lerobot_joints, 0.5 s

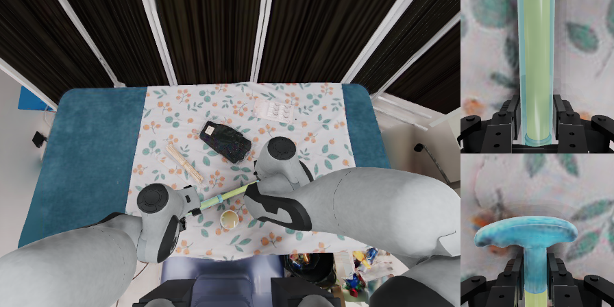R joints 8 18 9 -142 -7 160 47, 449 -103 26, 0 1 -100, -93 -36 0, 17. L joints -7 5 -2 -166 1 171 14, 335 195 26, 0 0 -100, -93 -36 0, 25. Camera 242 34 859, 36 -2 -93, -2 -100 2
{"right_j1.pos": 7.9, "right_j2.pos": 18.2, "right_j3.pos": 9.1, "right_j4.pos": -141.9, "right_j5.pos": -7.4, "right_j6.pos": 159.8, "right_j7.pos": 47.3, "right_grip.pos": 21, "left_j1.pos": -6.7, "left_j2.pos": 5.0, "left_j3.pos": -2.4, "left_j4.pos": -166.1, "left_j5.pos": 0.6, "left_j6.pos": 171.1, "left_j7.pos": 14.2, "left_grip.pos": 30}

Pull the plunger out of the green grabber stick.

{"right_j1.pos": 5.2, "right_j2.pos": 18.6, "right_j3.pos": 8.4, "right_j4.pos": -141.2, "right_j5.pos": -7.1, "right_j6.pos": 159.5, "right_j7.pos": 43.6, "right_grip.pos": 0, "left_j1.pos": -5.3, "left_j2.pos": 4.5, "left_j3.pos": -1.8, "left_j4.pos": -167.3, "left_j5.pos": 0.3, "left_j6.pos": 171.8, "left_j7.pos": 16.6, "left_grip.pos": 0}
